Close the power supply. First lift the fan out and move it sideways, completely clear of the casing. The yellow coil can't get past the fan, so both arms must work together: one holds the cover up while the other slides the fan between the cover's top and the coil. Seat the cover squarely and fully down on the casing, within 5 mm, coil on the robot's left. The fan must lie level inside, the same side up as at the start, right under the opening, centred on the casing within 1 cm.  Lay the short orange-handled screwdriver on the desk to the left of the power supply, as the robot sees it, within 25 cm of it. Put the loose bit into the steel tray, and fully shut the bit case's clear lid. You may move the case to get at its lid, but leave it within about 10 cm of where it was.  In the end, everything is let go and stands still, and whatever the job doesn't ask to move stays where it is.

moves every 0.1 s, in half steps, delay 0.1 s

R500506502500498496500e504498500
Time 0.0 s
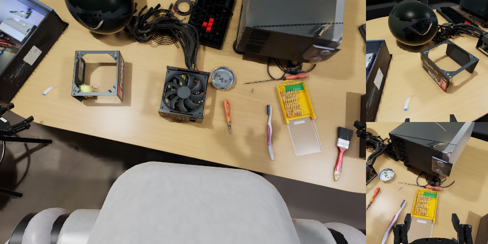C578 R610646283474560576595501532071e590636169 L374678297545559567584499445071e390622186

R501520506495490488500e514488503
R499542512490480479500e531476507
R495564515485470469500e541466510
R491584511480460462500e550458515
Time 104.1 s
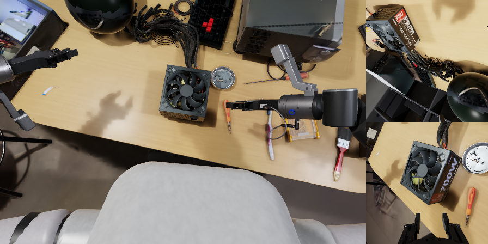C578 R531671298436574520577560522038e625611224 L424646329568552553426552544033e373603217

R503586510505508469500e483556528
R499578506505508469500e479556532
R496570504507506469500e477556532
R494558501509506469500e473554533
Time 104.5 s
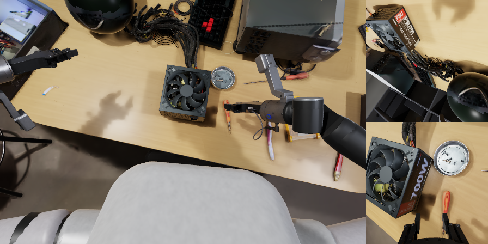C578 R534689302459586529591538517038e621623230 L424646329568552553426552544033e373603217

R492546501509506471500e471550533
R488534497508504475500e471544533
R490524497508504477500e471540531
R490516497508504479500e473534527
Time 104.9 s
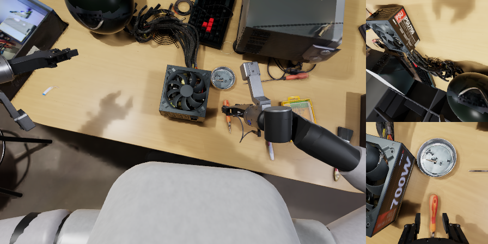C578 R535698304481591537598515513038e616632237 L424646329568552553426552544033e373603217

R489510495508502483500e474528525
R489504495507502487500e480522520
R491502495505502489500e484516516
R491500495503500494500e489510509
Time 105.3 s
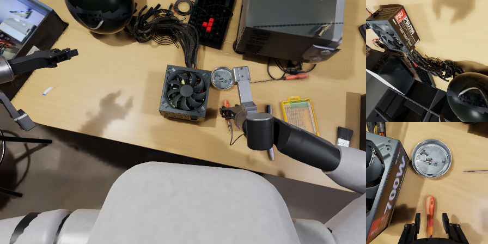C578 R535700304494590543599502510038e611638241 L424646329568552553426552544033e373603217

R493500495e496504502
R496500496
R498500498
R498500498
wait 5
R500512500
R500524502
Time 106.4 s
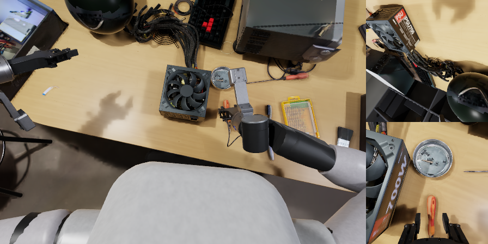C578 R534700304495590544599500511038e610639242 L424646329568552553426552544033e373603217

R504534500
R504524500
R504522500e503492506
R502524502e503492508
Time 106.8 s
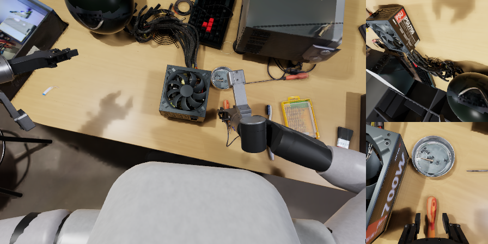C578 R534704304495590544599500511038e610640242 L424646329568552553426552544033e373603217

R507526505
R507526505
R502518502500500500462
R502508500498500500462
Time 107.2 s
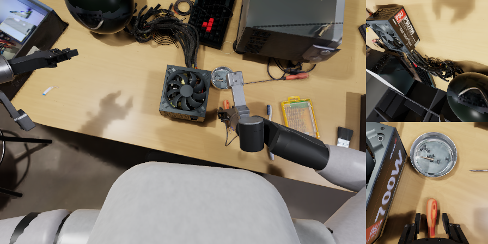C578 R534709305495590544599500511031e610639243 L424646329568552553426552544033e373603217

R502504500498500500476
R502504500500502500485
R502504500500502500485
R502502500498500500485
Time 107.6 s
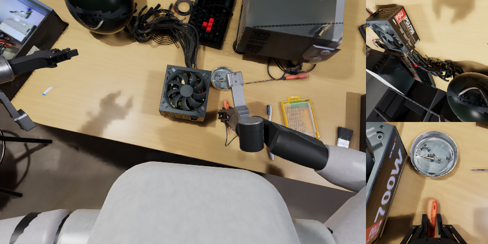C578 R534709305495590544599500511016e610639243 L424646329568552553426552544033e373603217

R502484500
R502466502
R502452516506500499490
R503450528508500501490
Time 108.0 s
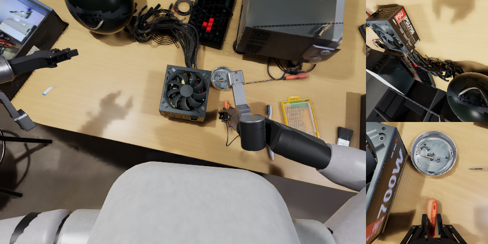C578 R534706304495590543599500511016e610638243 L424646329568552553426552544033e373603217

R502442540510500501490
R503432554514502501490e507470527
R502426560514500503490e505466532
R506424560514500501490
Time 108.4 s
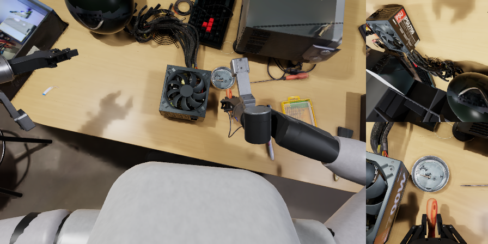C578 R534695312494588548599500511016e611635247 L424646329568552553426552544033e373603217

R504424560514500501490
R502426560514500501490
R502432556512500503490
R503438550512500503490e505464526
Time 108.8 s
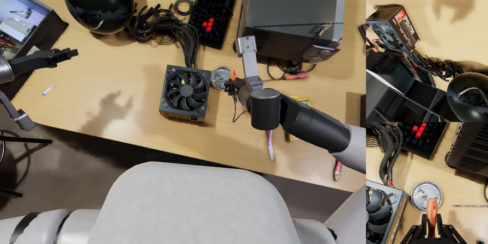C578 R535681323494583555599500511016e611630251 L424646329568552553426552544033e373603217

R503464530508502501490e504470518
R505486512
hold
hold
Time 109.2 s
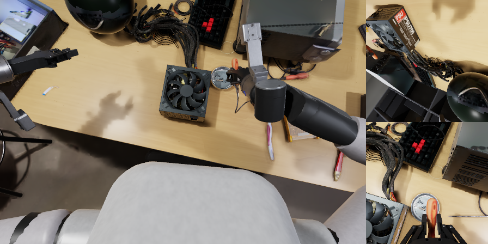C578 R536675328493581558599500511016e612627254 L424646329568552553426552544033e373603217

hold
R490498503500498500490e497500506
R463500508500490504490e488502517
R425502516501480508490e477504532
R391502517501470512490e465502550
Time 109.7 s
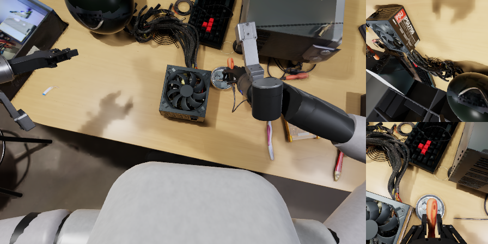C578 R530675329489581558599503516016e609627257 L424646329568552553426552544033e373603217

R361500514501462514490e452498563
R342500506501454512490e439494573
R328498493501448508490e426484580
R327500477500444504490e416474581
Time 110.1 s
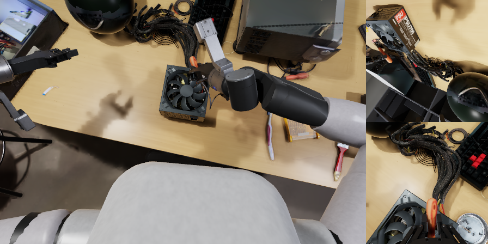C578 R500676330465579550589512544016e599626269 L424646329568552553426552544033e373603217

R331502463502442502490e407462578
R346510451502442496490e403452572
R368516445503442488490e398444563
R394520446504446483490e399440550
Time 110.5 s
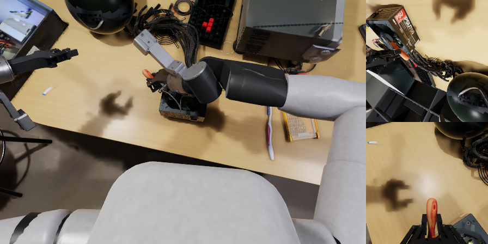C578 R467678320447579531563512577016e581618284 L424646329568552553426552544033e373603217

R419526450504452481490e403438538
R443528457504458478490e410440527
R463526468504466478490e419446516
R476520480504474481490e435456509
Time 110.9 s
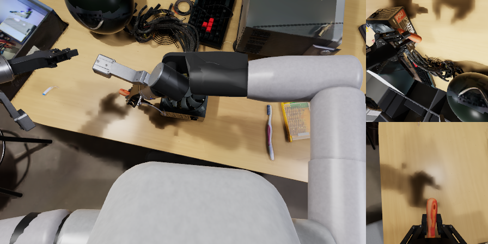C578 R451684310451586514535505594016e562607292 L424646329568552553426552544033e373603217

R489516489505480485490e452466503
R496508496503488490490e472478501
R498502500502496496490e488492501
hold
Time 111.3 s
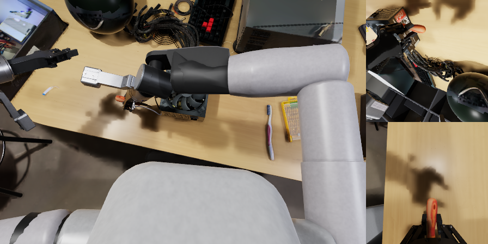C578 R449687307457590509523501597016e553601293 L424646329568552553426552544033e373603217

hold
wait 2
R500512502
R500524500
R502532496
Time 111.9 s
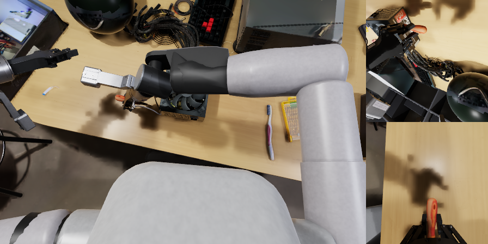C578 R449688308457590510523500597016e553602293 L424646329568552553426552544033e373603217

R500532496
R500526498e502534498
R500526498e504538496
R498526496
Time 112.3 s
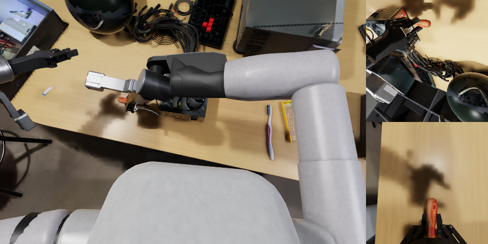C578 R449694308458590511523499597016e552606292 L424646329568552553426552544033e373603217

R500528496
R500530498
R500532496
R500532496e499534494
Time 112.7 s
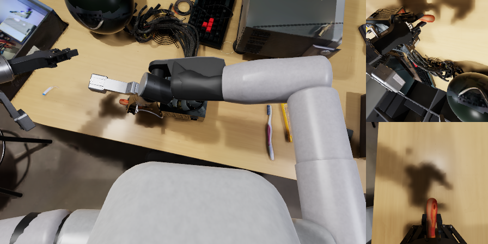C578 R449700308457590510523500597016e552611292 L424646329568552553426552544033e373603217

R500524496e501534494
R497522494
R498524500
R500524498
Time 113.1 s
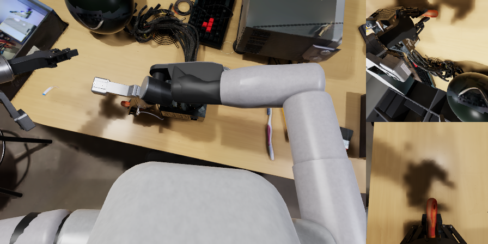C578 R449705308457590510523500597016e552616291 L424646329568552553426552544033e373603217

R500522496
R500522496e501528492
R500514498500500500520e503524494
R497504494498502500520
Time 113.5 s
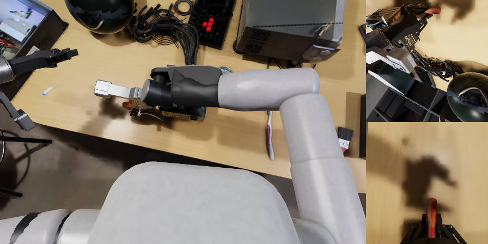C578 R449709308457590511523499597017e551619290 L424646329568552553426552544033e373603217

R500502498498500500516
hold
hold
hold
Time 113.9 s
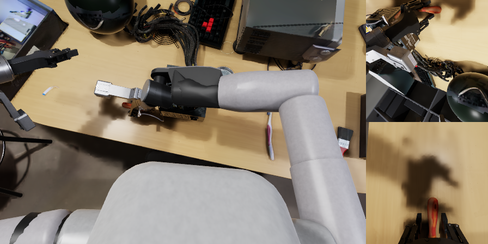C578 R449710307457590510523500597034e551620290 L424646329568552553426552544033e373603217

hold
R502474500
R506448499
R510428499
R516422498
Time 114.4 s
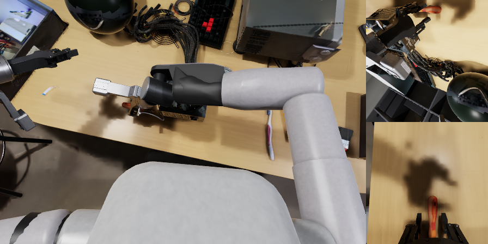C578 R450703307458590509523501597034e553617290 L424646329568552553426552544033e373603217

R520422498
R520426498
R512456501
R502484502
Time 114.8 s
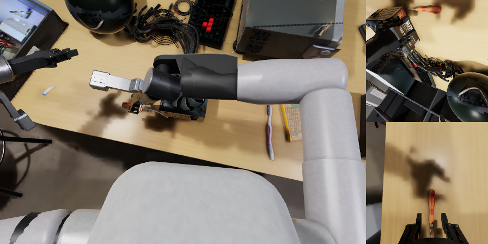C578 R453689306457590509523501597034e559611291 L424646329568552553426552544033e373603217

hold
hold
hold
hold
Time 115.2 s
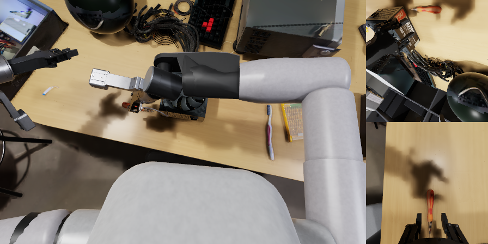C578 R454688306457590510523500597034e560610292 L424646329568552553426552544033e373603217

hold
hold
hold
hold
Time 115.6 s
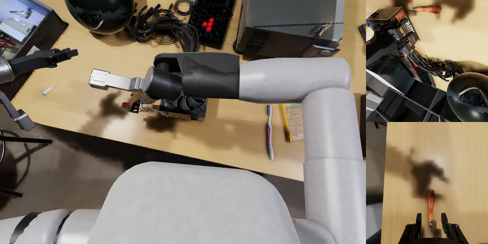C578 R454688306457590510523500597034e560610292 L424646329568552553426552544033e373603217

hold
hold
hold
hold
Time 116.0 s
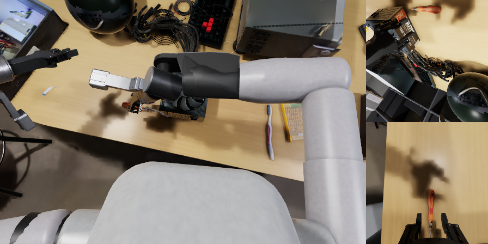C578 R454688306457590510523500597034e560610292 L424646329568552553426552544033e373603217

done
